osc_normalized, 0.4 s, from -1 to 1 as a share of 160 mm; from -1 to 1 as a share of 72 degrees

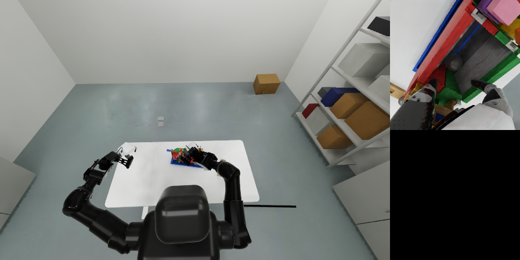R 539 -58 125, 8 -15 -98, 89 46 0, 46, tips 0 117 195, 2 179 210, -15 121 160, -37 126 155, -59 132 151. L 510 375 184, 19 -8 -98, 89 -41 20, 29, tips 6 104 200, 7 168 213, 18 115 159, 40 119 155, 62 123 151. Camera -51 -45 1141, 63 -3 -77, -3 -100 2

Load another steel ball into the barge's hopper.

[-0.040, -0.091, 0.389, 0.000, 0.000, 0.000, -0.07, 0.000, -0.006, 0.001, 0.000, 0.000, 0.000, 0.000, 0.000, 0.000, 0.000, 0.000, 0.000, 0.000, 0.000, 0.000, 0.000, 0.000, 0.000, 0.000, 0.000, 0.000, 0.32, 0.000, 0.000, 0.000, 0.000, 0.000, 0.000, 0.000, 0.000, 0.000, 0.000, 0.000, 0.000, 0.000, 0.000, 0.000]
